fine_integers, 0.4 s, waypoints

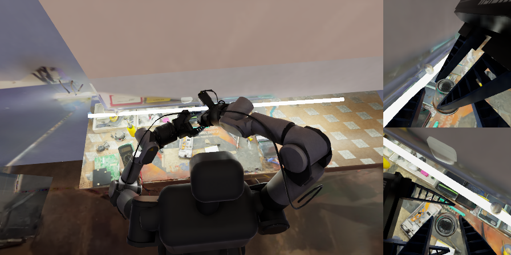R 413 -39 214, 49 35 -80, 57 -82 0, 38. L 410 -37 201, 42 -90 -13, -90 -43 0, 61. Camera -122 40 1145, 46 -2 -89, -9 -100 -2
41322,-3909,21394,-26763,-8440,-9007,3843,41047,-3652,20109,16461,-10425,14405,6125

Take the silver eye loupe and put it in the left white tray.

41282,-3949,21330,-26779,-8448,-8975,0,41225,-3796,20089,16482,-10419,14444,0
